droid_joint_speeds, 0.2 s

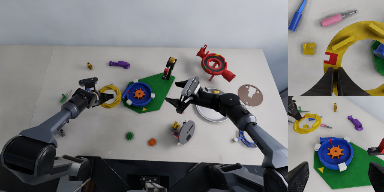R joints 9 80 -44 80 40 -104, 303 -82 233, 43 75 -50, 87 -50 -1, 79. L joints -13 86 -42 12 30 -33, 306 260 114, 38 3 -92, 20 -98 5, 5. Camera -17 24 871, 42 2 -91, 5 -100 0

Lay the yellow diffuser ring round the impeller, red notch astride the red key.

[0.00, 0.00, 0.00, 0.00, 0.00, 0.00, 0.20, -0.54, 0.80, -0.92, -0.03, 0.42, -0.15, 1.00]
